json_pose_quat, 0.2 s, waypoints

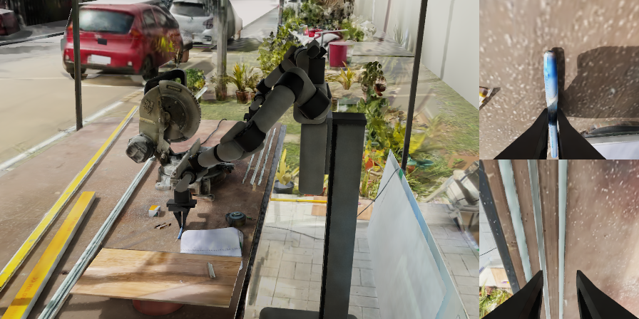R 271 -585 129, 0 -14 -99, 100 -1 1, 29. L 442 236 14, -2 17 -99, -100 -10 0, 7. Camera 12 1789 853, 13 -93 -34, -99 -14 0
{"right": {"position": [0.271, -0.585, 0.129], "rotation": [0.051, 0.707, 0.703, -0.048], "gripper": 0.029}, "left": {"position": [0.442, 0.236, 0.014], "rotation": [0.058, -0.738, 0.669, 0.063], "gripper": 0.007}}

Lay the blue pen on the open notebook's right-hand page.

{"right": {"rotation": [0.051, 0.707, 0.704, -0.048], "gripper": 0.030}, "left": {"position": [0.442, 0.237, 0.015], "gripper": 0.000}}
